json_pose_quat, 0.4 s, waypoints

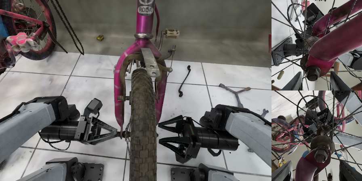R 130 -79 184, 7 100 -7, -86 10 50, 59. L 123 74 196, 1 -100 -8, 2 -8 100, 35. Camera 57 -5 564, 50 4 -86, 4 -100 -2
{"right": {"position": [0.130, -0.079, 0.184], "rotation": [0.363, -0.342, 0.646, 0.578], "gripper": 0.059}, "left": {"position": [0.123, 0.074, 0.196], "rotation": [0.677, 0.736, 0.011, -0.005], "gripper": 0.035}}

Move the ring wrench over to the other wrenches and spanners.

{"right": {"position": [0.208, -0.133, 0.161], "rotation": [0.326, -0.595, 0.590, 0.437], "gripper": 0.060}, "left": {"position": [0.121, 0.084, 0.195], "rotation": [0.673, 0.737, 0.047, 0.037], "gripper": 0.036}}
